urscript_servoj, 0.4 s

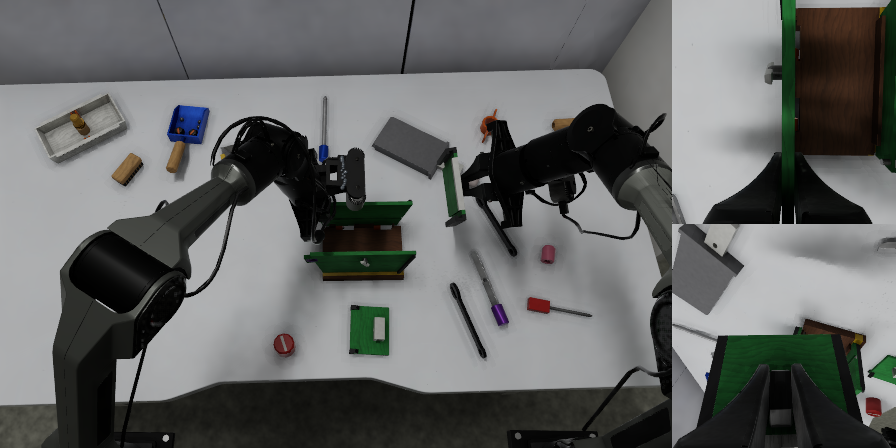R joints 0 101 -72 35 55 60, 375 -189 149, 21 47 -86, -95 -10 -30, 14. L joints -30 125 -94 -12 54 67, 374 26 62, 0 -25 -97, -100 0 0, 6. Camera 9 2 853, 40 0 -92, -1 -100 -1
servoj([0.0001, 1.7685, -1.2511, 0.6066, 0.9673, 1.0509]) # right
rq_move(219) # right
servoj([-0.5205, 2.1774, -1.6391, -0.2041, 0.9501, 1.1770]) # left
rq_move(240) # left

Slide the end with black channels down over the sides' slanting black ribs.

servoj([-0.0172, 1.7963, -1.2509, 0.7559, 1.1668, 1.1421]) # right
rq_move(255) # right
rq_move(255) # left
